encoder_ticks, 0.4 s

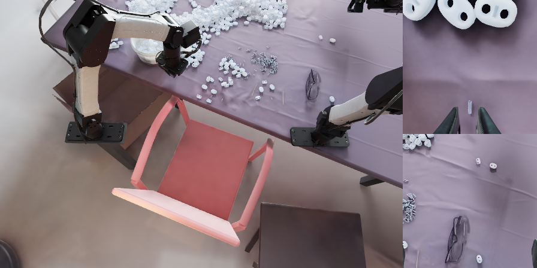R joints -12 76 99 -84 -6 -11, 272 -443 318, 50 -1 -87, 0 -100 1, 98. L joints -50 116 80 -56 -7 -20, 249 139 22, 8 11 -99, -49 -86 -13, 15. Camera -316 11 812, 37 1 -93, 3 -100 0
1907,2913,3178,1092,1984,1922,98,1481,3365,2953,1415,1963,1821,15

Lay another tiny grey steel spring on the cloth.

1907,2913,3178,1092,1984,1922,98,1481,3379,2953,1415,1963,1821,14
